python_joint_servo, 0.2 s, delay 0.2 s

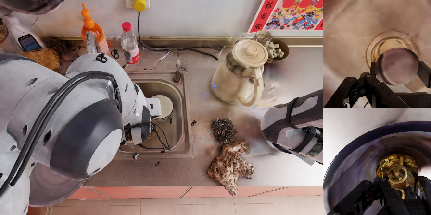R joints 16 9 -29 -162 14 176 8, 364 -437 27, 9 -7 -99, 62 78 -1, 34. L joints -33 41 0 -130 -36 178 41, 456 68 -96, 9 -7 -99, 64 77 0, 65. Camera 93 8 818, 44 -2 -90, -2 -100 1
right.servo_j([0.271, 0.162, -0.515, -2.829, 0.250, 3.069, 0.145])
right.gripper.move(0.034)
left.servo_j([-0.569, 0.722, -0.002, -2.271, -0.636, 3.104, 0.721])
left.gripper.move(0.065)

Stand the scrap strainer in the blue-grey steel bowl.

right.servo_j([0.237, 0.173, -0.476, -2.826, 0.277, 3.080, 0.123])
right.gripper.move(0.000)
left.servo_j([-0.551, 0.756, -0.014, -2.241, -0.635, 3.115, 0.733])
left.gripper.move(0.025)
